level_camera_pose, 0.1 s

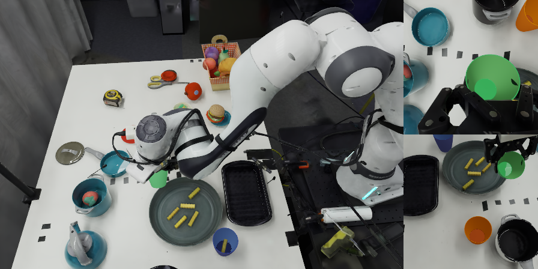R -146 843 505, -10 97 24, 98 5 19, 73. Camera 974, 0 78 62, 100 0 0
R464711376490597524598505519073

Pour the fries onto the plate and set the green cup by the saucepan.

R458715383487588545598504519034
